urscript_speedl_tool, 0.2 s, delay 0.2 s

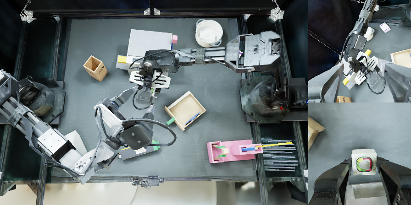R -15 863 274, 0 98 -21, -98 4 21, 37. L -28 531 148, 54 33 77, 60 49 -63, 58. Camera 906, 0 97 25, 100 0 0

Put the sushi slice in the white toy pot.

speedl(in_tool([-0.001, -0.001, 0.005, 0.03, 0.01, 0.00]), a=5) # right
rq_move(255) # right
speedl(in_tool([0.000, 0.000, 0.000, 0.00, 0.00, 0.00]), a=5) # left
rq_move(6) # left
